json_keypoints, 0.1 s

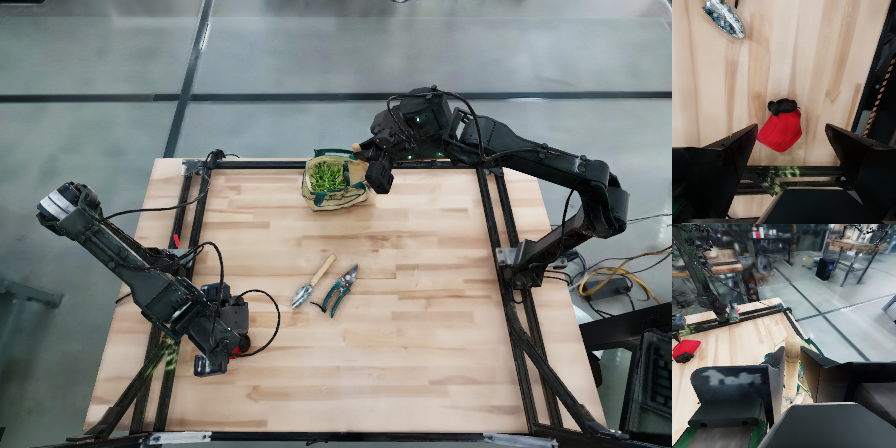R 188 -34 326, 32 78 -54, 93 -36 3, 16. L -163 264 123, -11 -13 -98, -98 -13 13, 80. Camera -260 11 925, 42 1 -91, 0 -100 -1
{"right": {"points": [149.8, -127.7, 390.8, 170.9, -27.6, 325.5, 204.7, -40.6, 326.5]}, "left": {"points": [-149.8, 280.3, 240.7, -212.2, 257.8, 129.0, -114.4, 271.1, 116.1]}}

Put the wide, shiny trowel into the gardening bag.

{"right": {"points": [181.4, -134.6, 387.7, 213.8, -32.0, 333.6, 232.6, -39.8, 333.9]}, "left": {"points": [-149.9, 280.2, 240.8, -212.7, 257.6, 129.1, -114.0, 271.1, 116.1]}}
